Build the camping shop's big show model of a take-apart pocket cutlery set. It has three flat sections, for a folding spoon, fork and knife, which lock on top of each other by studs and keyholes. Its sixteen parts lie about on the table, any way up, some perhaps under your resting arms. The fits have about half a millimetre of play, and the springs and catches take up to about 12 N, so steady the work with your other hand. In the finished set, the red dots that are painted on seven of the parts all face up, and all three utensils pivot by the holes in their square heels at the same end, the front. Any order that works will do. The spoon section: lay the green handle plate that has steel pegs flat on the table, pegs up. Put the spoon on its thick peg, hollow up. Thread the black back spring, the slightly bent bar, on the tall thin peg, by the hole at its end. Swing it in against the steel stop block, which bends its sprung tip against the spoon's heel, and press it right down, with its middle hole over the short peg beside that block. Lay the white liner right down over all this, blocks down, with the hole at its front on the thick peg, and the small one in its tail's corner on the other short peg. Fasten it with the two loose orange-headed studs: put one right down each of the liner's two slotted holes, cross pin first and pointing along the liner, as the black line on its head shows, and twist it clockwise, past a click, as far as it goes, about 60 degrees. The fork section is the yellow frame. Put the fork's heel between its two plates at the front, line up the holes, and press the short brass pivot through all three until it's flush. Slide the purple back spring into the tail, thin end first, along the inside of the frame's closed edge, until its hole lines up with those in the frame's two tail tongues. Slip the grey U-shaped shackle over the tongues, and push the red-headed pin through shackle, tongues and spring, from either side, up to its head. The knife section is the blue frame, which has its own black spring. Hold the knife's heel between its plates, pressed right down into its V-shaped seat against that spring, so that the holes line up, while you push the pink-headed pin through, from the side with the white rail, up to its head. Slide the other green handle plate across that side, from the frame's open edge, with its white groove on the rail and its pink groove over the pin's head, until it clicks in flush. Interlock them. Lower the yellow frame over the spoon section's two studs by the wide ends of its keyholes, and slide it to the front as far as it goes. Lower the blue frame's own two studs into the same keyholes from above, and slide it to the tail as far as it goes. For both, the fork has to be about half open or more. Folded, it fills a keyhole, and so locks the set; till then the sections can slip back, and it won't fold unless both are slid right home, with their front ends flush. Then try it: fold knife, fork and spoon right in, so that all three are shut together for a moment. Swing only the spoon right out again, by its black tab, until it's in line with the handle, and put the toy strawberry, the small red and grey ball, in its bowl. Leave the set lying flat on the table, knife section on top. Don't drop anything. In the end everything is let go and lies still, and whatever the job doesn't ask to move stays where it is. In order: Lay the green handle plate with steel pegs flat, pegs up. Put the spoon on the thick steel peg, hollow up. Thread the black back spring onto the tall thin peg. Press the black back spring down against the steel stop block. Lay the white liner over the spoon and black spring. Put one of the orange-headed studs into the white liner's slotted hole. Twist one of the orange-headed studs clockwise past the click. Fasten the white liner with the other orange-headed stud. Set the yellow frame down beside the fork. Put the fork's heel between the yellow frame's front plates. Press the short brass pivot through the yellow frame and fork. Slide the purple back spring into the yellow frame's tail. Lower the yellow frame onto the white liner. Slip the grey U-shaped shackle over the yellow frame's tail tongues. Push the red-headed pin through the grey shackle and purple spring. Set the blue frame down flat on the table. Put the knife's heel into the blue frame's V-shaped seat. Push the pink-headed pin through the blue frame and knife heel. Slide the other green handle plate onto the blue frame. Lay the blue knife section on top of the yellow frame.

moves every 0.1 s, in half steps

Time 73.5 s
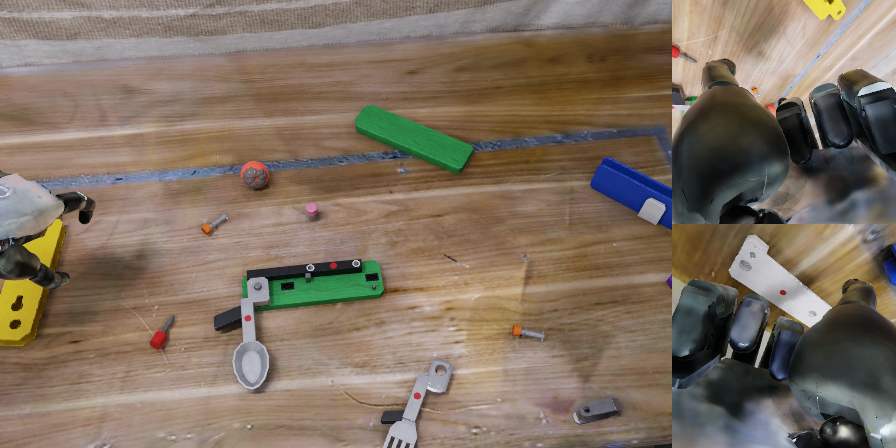C555 R651703388494596526404501473061e607665277 L419686371503598521518479596064e385584260

R533512498498508502500
R532510500498508502500
R528508502
R522506501500504500500
